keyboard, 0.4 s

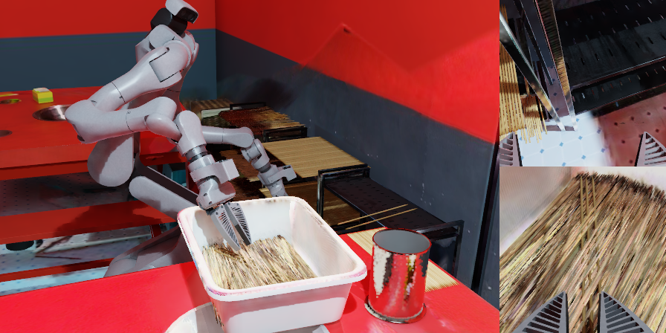R -21 697 1346, 46 79 -41, -67 0 -74, 31. L 189 1034 2257, 52 85 4, 5 2 -100, 119. Base. Head -29 39. Camera 786, 0 34 94, 100 0 0

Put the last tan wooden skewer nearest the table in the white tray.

R> a3 r72 w5 k2 l2 z2
